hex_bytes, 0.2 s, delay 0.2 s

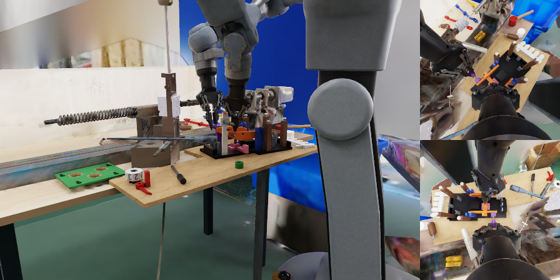R 12 224 1066, 12 97 -23, -88 0 -47, 14. L 80 227 1008, 1 95 32, 96 9 -27, 0. Camera 307, 0 25 97, 100 0 0

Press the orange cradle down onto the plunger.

8047FD80E800800800E987E8808848800800800FFF
